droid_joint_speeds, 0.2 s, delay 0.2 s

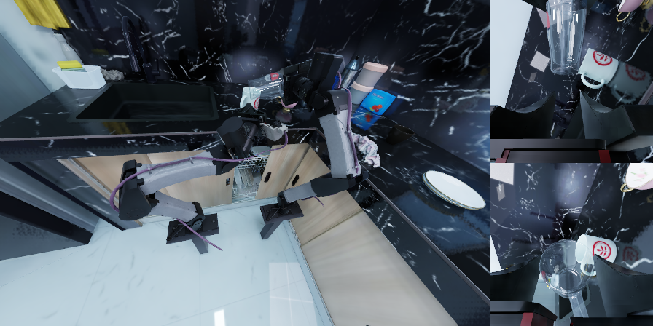R joints 13 69 111 -46 18 73, 305 -179 174, 99 -9 -7, -9 -32 -94, 80. L joints -73 62 58 28 -36 90, 220 -36 99, 79 -52 33, 12 -39 -91, 38. Camera -260 122 335, 65 -23 -72, -22 -97 11

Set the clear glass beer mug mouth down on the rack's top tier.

[0.02, 0.00, 0.01, 0.00, 0.02, 0.00, 0.55, 0.13, 0.17, 0.21, -0.03, 0.11, -0.12, 0.57]
